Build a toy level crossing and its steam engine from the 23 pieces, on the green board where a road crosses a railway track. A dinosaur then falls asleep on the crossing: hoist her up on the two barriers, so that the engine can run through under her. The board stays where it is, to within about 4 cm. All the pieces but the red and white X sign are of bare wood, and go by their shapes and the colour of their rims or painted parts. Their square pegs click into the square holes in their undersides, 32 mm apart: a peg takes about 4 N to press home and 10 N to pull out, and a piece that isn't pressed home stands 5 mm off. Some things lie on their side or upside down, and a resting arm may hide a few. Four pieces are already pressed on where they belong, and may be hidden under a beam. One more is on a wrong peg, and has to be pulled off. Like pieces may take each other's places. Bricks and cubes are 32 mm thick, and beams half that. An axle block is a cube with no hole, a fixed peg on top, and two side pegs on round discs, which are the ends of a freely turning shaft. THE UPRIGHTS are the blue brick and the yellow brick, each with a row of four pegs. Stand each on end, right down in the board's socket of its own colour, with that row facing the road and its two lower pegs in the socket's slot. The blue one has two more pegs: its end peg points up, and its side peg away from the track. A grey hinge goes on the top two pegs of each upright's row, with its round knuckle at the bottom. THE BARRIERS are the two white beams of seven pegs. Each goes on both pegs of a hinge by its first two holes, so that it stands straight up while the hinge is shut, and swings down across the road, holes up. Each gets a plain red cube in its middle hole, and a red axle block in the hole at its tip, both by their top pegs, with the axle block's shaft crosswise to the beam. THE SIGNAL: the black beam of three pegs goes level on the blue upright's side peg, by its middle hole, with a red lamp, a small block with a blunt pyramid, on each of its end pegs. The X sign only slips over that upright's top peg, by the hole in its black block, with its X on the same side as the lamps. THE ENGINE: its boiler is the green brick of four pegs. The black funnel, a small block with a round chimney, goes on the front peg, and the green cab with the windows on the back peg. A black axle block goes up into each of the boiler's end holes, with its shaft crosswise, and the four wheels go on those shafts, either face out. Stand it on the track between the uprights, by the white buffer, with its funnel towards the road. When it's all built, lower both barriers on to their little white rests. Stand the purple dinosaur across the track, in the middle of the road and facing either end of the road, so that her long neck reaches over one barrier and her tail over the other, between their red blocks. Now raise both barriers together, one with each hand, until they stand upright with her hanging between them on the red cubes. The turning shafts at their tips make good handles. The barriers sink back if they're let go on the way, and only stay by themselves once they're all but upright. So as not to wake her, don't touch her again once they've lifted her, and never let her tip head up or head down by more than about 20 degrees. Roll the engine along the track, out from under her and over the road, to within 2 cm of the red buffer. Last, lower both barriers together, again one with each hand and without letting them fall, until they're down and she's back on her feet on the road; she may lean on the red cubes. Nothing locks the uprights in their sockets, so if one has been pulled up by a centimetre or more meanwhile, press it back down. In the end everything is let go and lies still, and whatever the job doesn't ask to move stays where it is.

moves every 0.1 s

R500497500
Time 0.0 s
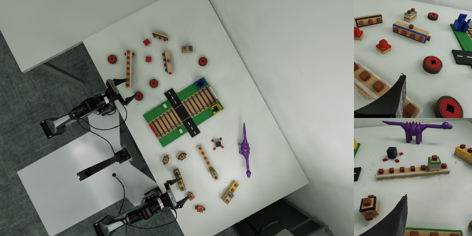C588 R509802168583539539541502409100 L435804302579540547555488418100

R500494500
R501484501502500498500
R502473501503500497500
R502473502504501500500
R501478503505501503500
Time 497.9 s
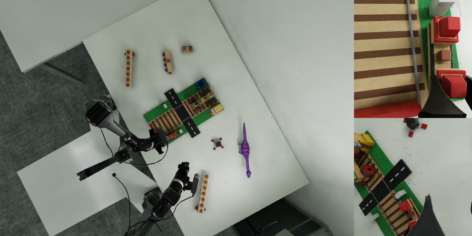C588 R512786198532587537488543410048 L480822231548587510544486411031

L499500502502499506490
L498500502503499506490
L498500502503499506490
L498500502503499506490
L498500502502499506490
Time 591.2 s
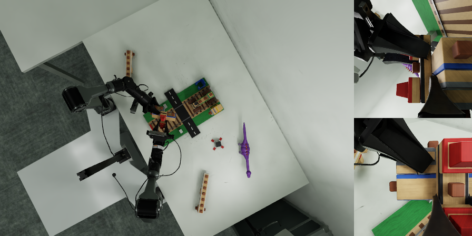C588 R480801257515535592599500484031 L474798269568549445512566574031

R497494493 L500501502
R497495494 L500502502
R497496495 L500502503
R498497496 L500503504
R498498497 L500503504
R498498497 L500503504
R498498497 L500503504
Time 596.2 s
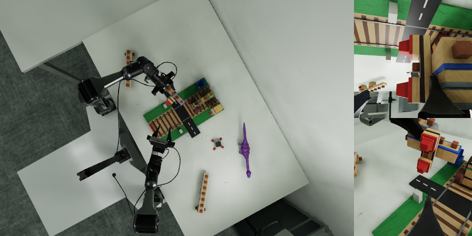C588 R484793251525534591596505472047 L491789294548579462570492571031

R531507533505513502500 L510500510516511497490
R531508533505513502500 L510500510515511497490
R532511532505512501500 L510500511516511497490
R531514531505512501500 L511500511516511496490
R531515528504512501500 L511500511516511496490
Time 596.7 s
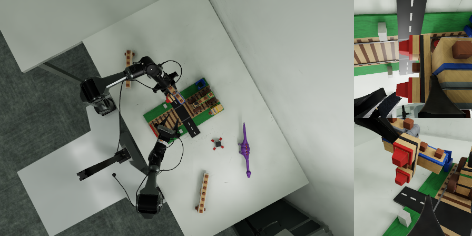C588 R495799263538532587590508458047 L492789297544585469580480557031

R531518527504511500500 L512499511516511496490
R531519527504510500500 L513498512517511496490
R529519524504509500500 L514498512516511496490
R526518523503507500500 L515497512518512496490
R523517522503505500500 L516497513520514496490
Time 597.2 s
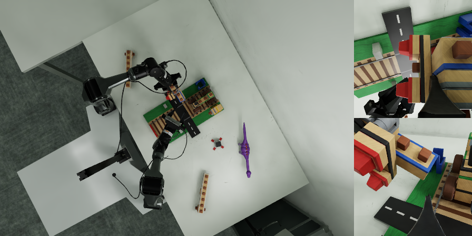C588 R504808273547531583585509448047 L494790300540589478587470539031

R517510515503503499500 L517496513522516496490
R511504508502502499500 L518495514522517496490
R505498504 L519494515522517496490
R503496504 L519493514523517495490
R503497503 L520493513523517496490
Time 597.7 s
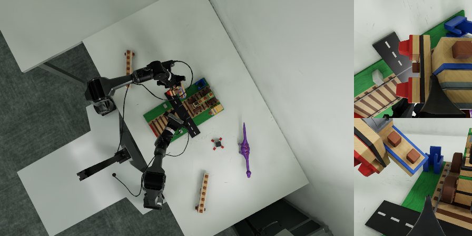C588 R507811275548530582584510447047 L498789303536593492593464509031

R503497503 L521492513523518495490
R503498502 L524490513523518495490
R502498501 L525489512523518495490
L526487512523518494490
L527487511523518494490
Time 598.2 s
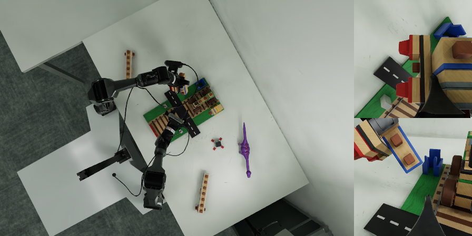C588 R508810276549529582584510446047 L503788306535593506592467478031

L528486510523518494490
L529485509523518494490
L529485507523518494490
L530484507523519494490
L531484505523519494490
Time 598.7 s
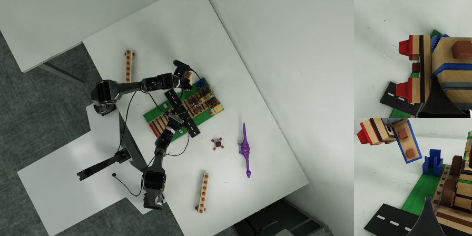C588 R508810276549529582584510447047 L509787308538590521583476450031

L532483504523519494490
L532484502523519494490
L533484501523519495490
L534487500522519495490
L533490499521518495490
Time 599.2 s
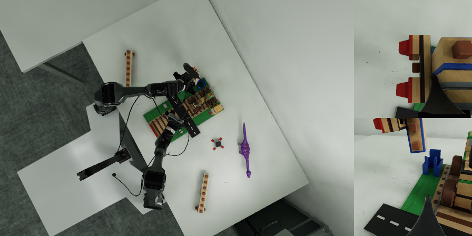C588 R508810276549529582584510447047 L517786308543584534569493428031

L529491498517515494490
L525493499512512494490
L521494500508509494490
L518497501507507495490
L517498501506506495490
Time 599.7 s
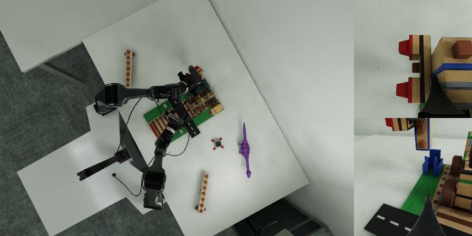C588 R508810276549529582584510447047 L521787308546580538562501422031

L517499500506506495490
L517499500506506495490
L516496499505506494490
L515494498504505494490
L513492497503505494490
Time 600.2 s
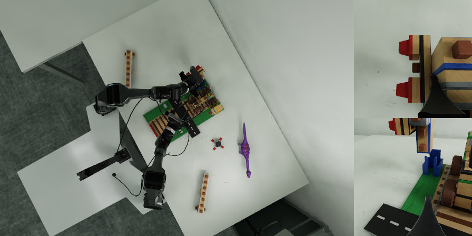C588 R508810276549529582584510447047 L523790309547579539560503420031

L513491498503505495490
L512491498503505495490
L512491498503504495490
L511491498502503495490
L508493498502502496490
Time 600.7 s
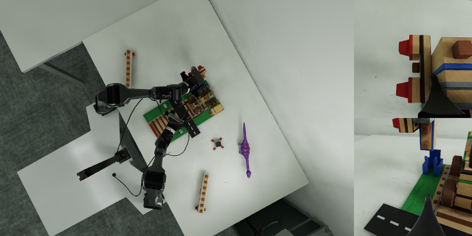C588 R508810276549529582584510447047 L525789309551577539558503419031

L505495499501501498490
L502497500
hold
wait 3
L500503497500501500490
L500506495500502499490
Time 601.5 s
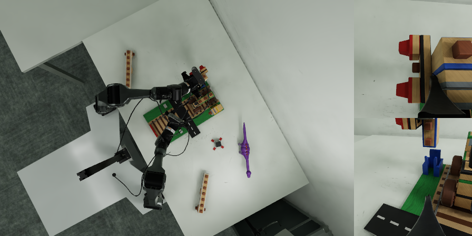C588 R508810276549529582584510447047 L526788308552576539557503418031

L500506495
L500507495
L500506496
L500504497
L500505498
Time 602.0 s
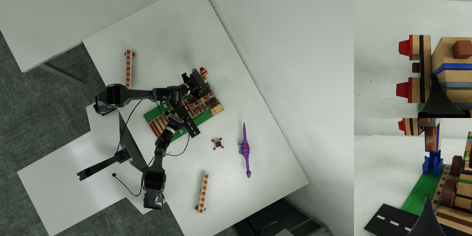C588 R508810276549529582584510447047 L527790307553575538556503417031

L499507499
L499506499
L499504499
L499502499
L499502499
L499502499
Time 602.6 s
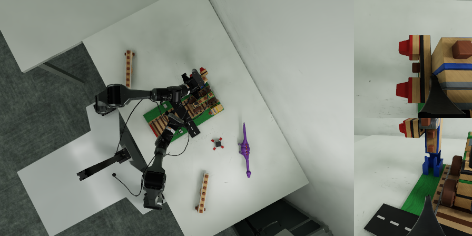C588 R508810276549529582584510447047 L527791307553575539556503417031

L499502499
hold
hold
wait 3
L499498503
L498498505500501500490
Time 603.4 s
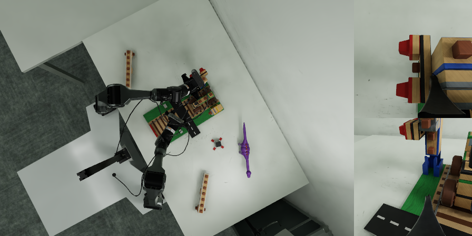C588 R508810276549529582584510447047 L526792307553575538556502417031

L498498505
L499497503
L499497502
L499497502
L499497502
L499497502
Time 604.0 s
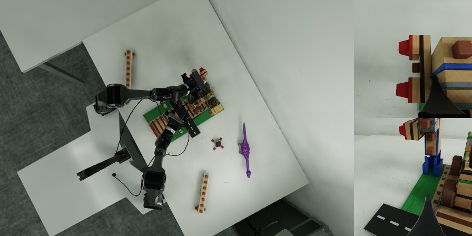C588 R508810276549529582584510447047 L526792307554575538555503417031

L499497501
L499498501
hold
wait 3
L500503500
L500507501
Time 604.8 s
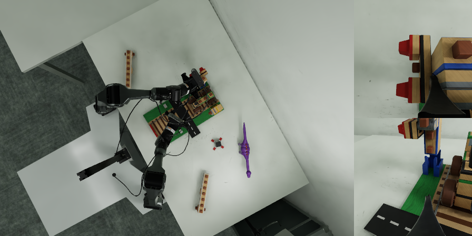C588 R508810276549529582584510447047 L526792307554575538555502416031

L501509501
L501510501
L501510501
L500512501
L500514501
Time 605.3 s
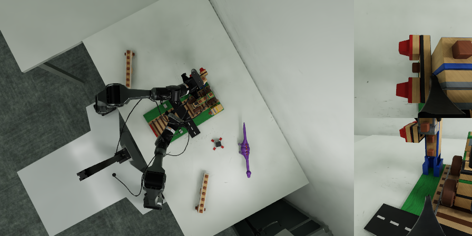C588 R508810276549529582584510447047 L526794307555575537554501416031

L500516501
L499520501
L499523501
L500526501
L500527501500499503490
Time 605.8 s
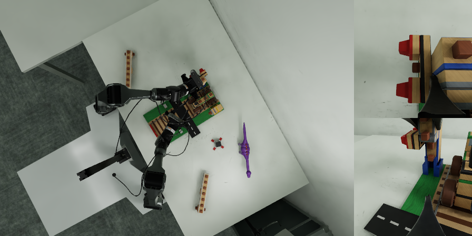C588 R508810276549529582584510447047 L526798307556574537555501416031

L500525501500499503490
L500524501
L500522500
L499522500
L500523501
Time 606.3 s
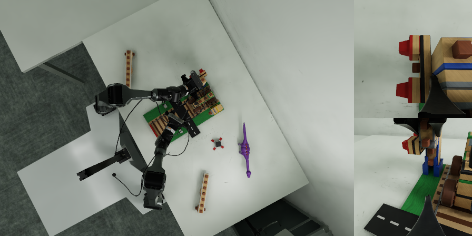C588 R508810276549529582584510447047 L526801307556574538555501416031

L500526501
L500528501499499503490
L500530501499499503490
L500530501499499504490
L500529501499499504490
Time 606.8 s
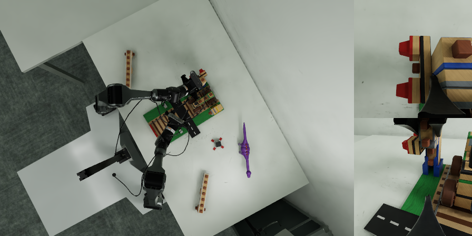C588 R508810276549529582584510447047 L526801308557573538555501417031

L500529501499499504490
L500530501498499504490
L500530501498500504490
L500529501498500504490
L500529501499500504490
L500529501499499504490
L500530501498499504490
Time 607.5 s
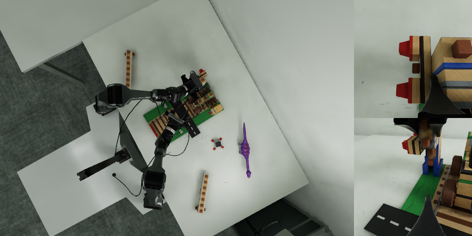C588 R508810276549529582584510447047 L526801308557573539555501417031

L500530501498499504490
L500529501498500504490
L500529501498500504490
L500529501498499504490
L500500500500500500490
hold
L500504500
L500504500
L499506501499500502490
L498508502499499503490
L498510502499499504490
L498512502499499505490
